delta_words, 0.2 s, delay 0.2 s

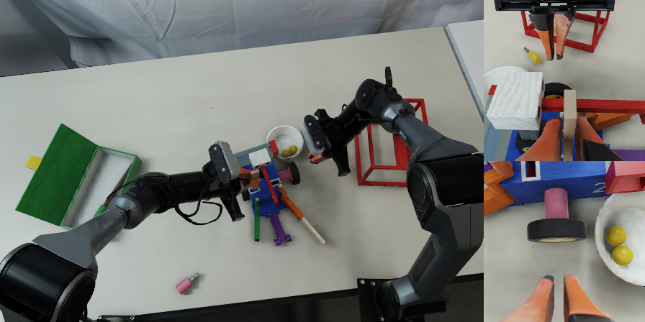R 141 787 337, -41 90 -16, -24 7 97, 0. L -2 728 266, 82 48 30, 34 0 -94, 5. Camera 867, -3 92 39, 100 4 0

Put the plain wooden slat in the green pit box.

L left 1 up 1 away 1 tipaway 0 close 5
